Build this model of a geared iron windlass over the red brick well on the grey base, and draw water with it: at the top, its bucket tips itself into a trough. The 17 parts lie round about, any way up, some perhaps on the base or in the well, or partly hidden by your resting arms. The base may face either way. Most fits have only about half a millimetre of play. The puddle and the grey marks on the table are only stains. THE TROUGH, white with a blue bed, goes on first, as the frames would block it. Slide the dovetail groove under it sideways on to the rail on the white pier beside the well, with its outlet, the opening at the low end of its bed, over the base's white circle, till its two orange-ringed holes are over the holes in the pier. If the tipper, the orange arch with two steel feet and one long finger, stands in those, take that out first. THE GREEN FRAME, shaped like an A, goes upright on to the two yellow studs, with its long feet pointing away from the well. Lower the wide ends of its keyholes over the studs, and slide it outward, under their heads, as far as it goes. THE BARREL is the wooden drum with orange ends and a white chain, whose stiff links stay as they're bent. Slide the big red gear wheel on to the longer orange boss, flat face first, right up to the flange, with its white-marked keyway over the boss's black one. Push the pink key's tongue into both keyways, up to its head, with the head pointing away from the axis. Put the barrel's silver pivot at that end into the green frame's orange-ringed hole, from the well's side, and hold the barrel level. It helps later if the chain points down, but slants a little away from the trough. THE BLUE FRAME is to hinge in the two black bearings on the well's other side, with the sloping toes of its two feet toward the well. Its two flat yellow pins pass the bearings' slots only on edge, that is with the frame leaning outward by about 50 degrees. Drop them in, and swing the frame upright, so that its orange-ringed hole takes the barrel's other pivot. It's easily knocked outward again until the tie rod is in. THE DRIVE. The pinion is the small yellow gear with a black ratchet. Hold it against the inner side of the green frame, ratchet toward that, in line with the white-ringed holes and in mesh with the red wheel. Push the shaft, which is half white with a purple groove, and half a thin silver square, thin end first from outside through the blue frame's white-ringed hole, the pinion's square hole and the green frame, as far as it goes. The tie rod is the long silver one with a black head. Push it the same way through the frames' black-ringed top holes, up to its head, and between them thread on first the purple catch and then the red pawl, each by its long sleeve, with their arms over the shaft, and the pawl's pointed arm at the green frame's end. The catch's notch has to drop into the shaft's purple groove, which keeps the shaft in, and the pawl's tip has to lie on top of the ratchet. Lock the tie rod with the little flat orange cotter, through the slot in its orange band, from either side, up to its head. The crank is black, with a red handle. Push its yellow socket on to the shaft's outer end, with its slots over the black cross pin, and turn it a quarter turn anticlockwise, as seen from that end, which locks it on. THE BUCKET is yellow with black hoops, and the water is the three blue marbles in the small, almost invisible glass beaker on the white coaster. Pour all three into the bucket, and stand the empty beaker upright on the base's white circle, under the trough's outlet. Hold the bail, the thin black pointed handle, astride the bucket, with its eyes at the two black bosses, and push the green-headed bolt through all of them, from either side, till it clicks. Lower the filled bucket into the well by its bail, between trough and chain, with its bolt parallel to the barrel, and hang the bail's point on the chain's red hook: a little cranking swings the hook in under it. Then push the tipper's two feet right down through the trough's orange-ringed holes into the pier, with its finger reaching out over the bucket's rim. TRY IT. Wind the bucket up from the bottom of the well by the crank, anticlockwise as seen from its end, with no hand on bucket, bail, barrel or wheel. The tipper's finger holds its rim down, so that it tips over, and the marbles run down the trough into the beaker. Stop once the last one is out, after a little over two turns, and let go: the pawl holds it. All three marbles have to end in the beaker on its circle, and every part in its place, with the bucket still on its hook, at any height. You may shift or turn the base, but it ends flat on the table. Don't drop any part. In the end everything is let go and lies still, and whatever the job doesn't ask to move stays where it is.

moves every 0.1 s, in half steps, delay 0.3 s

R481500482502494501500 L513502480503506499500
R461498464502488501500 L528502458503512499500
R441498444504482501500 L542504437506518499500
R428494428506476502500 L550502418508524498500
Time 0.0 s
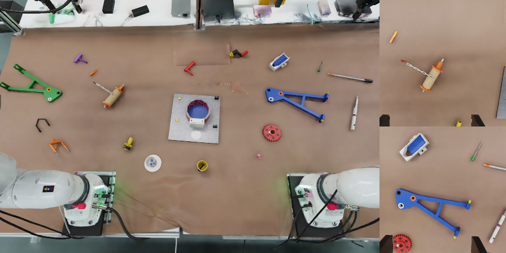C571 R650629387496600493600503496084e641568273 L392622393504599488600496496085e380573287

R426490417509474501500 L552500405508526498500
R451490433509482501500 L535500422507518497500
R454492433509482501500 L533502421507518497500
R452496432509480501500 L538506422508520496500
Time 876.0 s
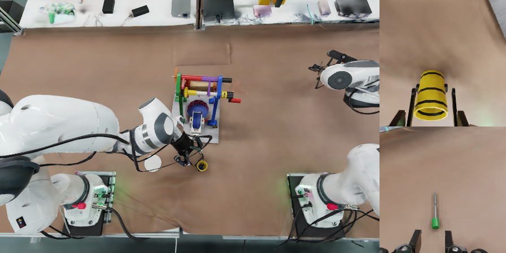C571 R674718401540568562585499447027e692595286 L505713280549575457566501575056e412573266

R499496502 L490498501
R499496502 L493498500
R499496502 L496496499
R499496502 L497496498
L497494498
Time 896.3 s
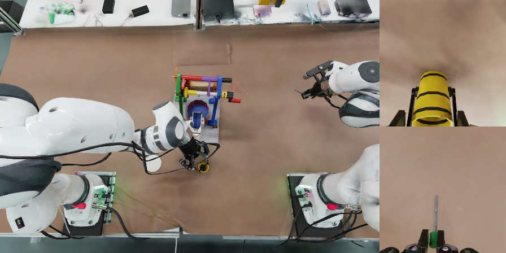C571 R637711361500595530588486545011e665571266 L510718274542576450575501566056e419578268

R418476457492468523490
R416478453490466522490
R422480458491472521490
R416478456491470521490
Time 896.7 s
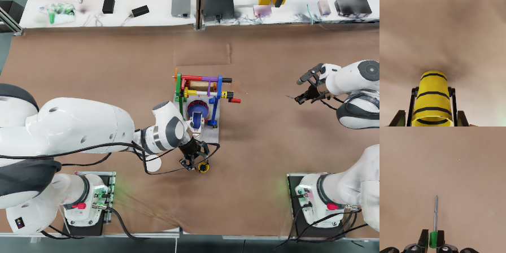C571 R628710355492597524581492558011e676575262 L510718274542576450575501566056e419578268

R411478453490466522490
R418480457491470521490
R413480454490468522490
R409480449490466522490
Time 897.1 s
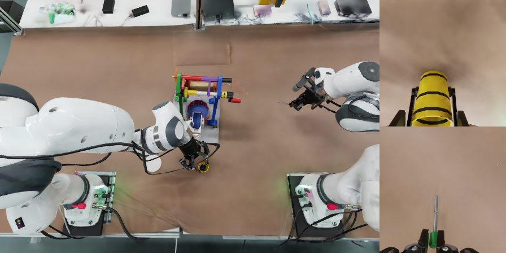C571 R618709346483597516568499574011e686580258 L510718274542576450575501566056e419578268

R416480456490470522490
R412478451492468523490e567570523
R410478447491466525490e566574527
R419480453491472525490
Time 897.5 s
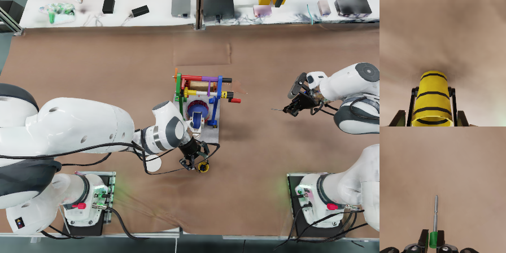C571 R608708338477597509553505585011e693586259 L510718274542576450575501566056e419578268

R415480448489470527490
R412482444488466528490
R421484449488470525490
R416484446489468527490
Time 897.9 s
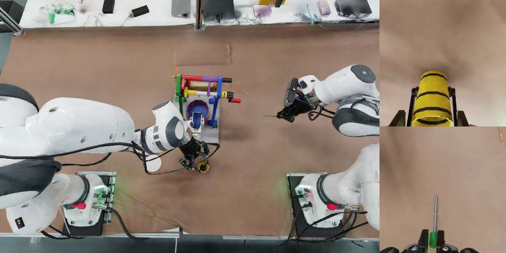C571 R600706332471596503538509592011e698591260 L510718274542576450575501566056e419578268

R414482442489466527490
R424484449491472525490e540576551
R420484444489470527490e539582557
R415482440488468528490
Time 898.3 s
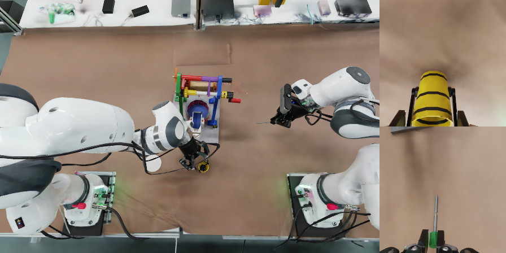C571 R590705323464593494518513597011e703597265 L510718274542576450575501566056e419578268

R425484450489472527490
R420484447490470529490
R418486443492468530490
R429488452492474526490
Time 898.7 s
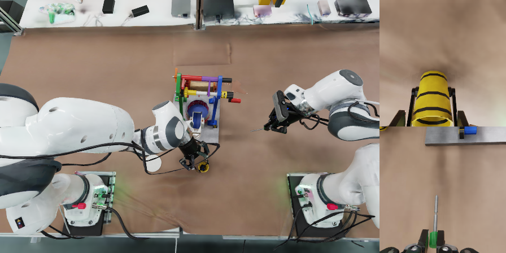C571 R581704315459590485499516599011e705603271 L510718274542576450575501566056e419578268

R422490448491472528490e512584573
R416490446492468530490e505590583
R425492457493474529490
R422494462493476529490
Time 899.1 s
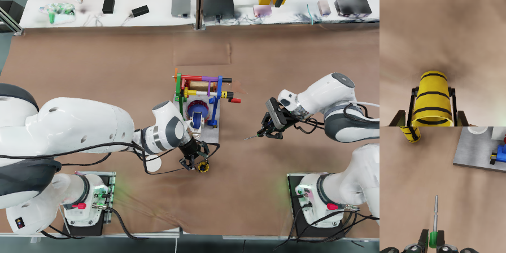C571 R573703307454586477481516597011e707610278 L510718274543576450575501566056e419578268

R425498469496478528490
R427500473496478528490
R437500482494486523490e488572562
R443502488494490520490
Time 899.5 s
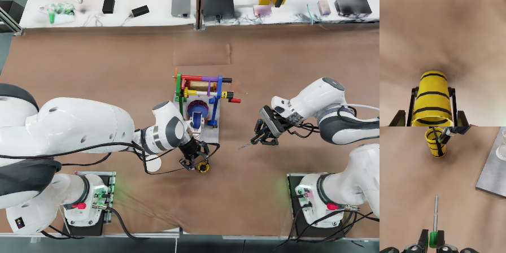C571 R565703299450581468463514592011e707618286 L510718274543576450575501566056e419578268

R447502493495492518490
R450504493495492518490
R451504494493494517490
R456504494493496514490
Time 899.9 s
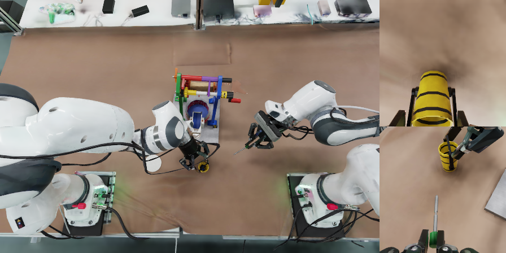C571 R559704295448577463453510588011e705623293 L510718274543576450575501566056e419578268

R457504495494496513490
R459506497494496513490e487556537
R459506497494498513490e486556536
R462504499492500512490
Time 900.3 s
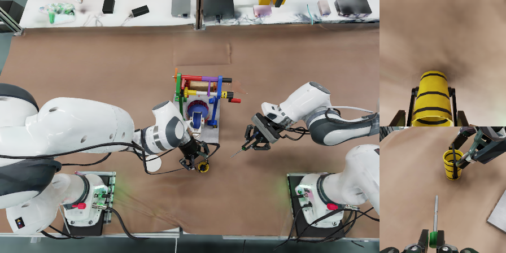C571 R555705293446574460447507585011e703627297 L510718274543576450575501566056e419578268

R467502499491502511490
R471502500492502509490
R474502502493504507490
R477504502494504506490
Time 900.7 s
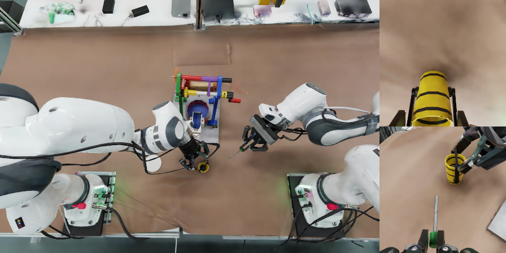C571 R553705292445573459444505583011e702630300 L510718274543576450575501566056e419578268

R477504502494504506490
R477504502492504504490
R477504502492504504490
R477504502492504504490
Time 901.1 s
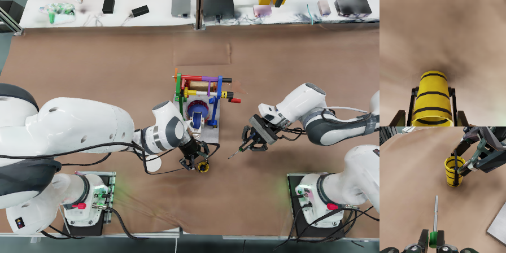C571 R552705292445572459444504583011e702631300 L510718274543576450575501566056e419578268

R477504502492504504490
R479504503492504504490
R479504503492504504490
R479502503492504504490
R480500501494504506490
R483500501494504506490
R484500502495504504490
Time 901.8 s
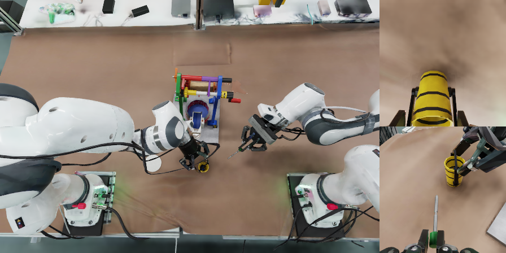C571 R552706292445572458444505583011e702632301 L510718274543576450575501566056e419578268

R484500502495504504490
R484500502495504504490
R484500502495504504490
R484500502495504504490
R484500502495504504490
R487500501495504504490
R490500501
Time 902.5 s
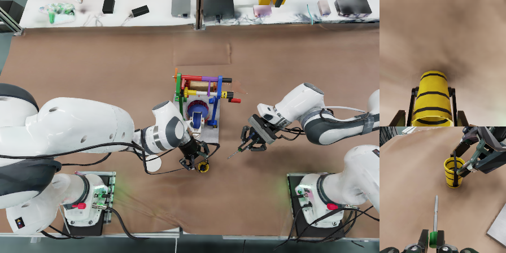C571 R552706292444572458444505583011e702633301 L510718274543576450575501566056e419578268

R493498500
R497498501
hold
hold
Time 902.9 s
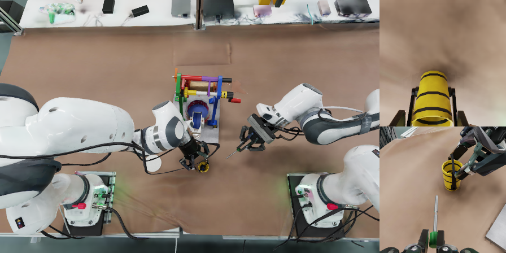C571 R550706292443570457444505583011e702634302 L510718274543576450575501566056e419578268

hold
R488514507502498501490
R478530512501494506490
R468540515500492507490
R464542514501488510490
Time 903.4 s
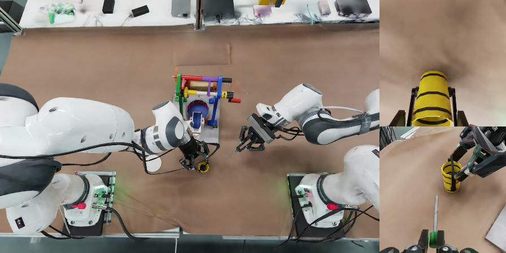C571 R550706292442569457444505583011e701635303 L510718274543576450575501566056e419578268

R461540515502488511490
R461538515502488511490
R464536514502490511490e462524539
R465536513502490511490e461516537
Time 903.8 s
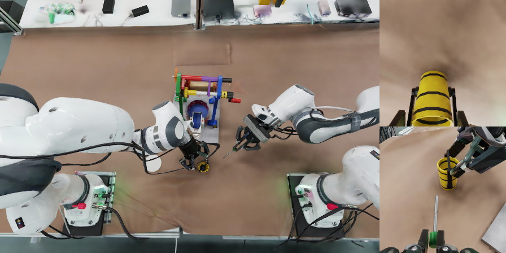C571 R546711294442568455442504581011e698638307 L510718274543576450575501566056e419578268

R466536508503490509490
R467536507503490509490
R475522505503494507490
R475518505503496507490e467496524
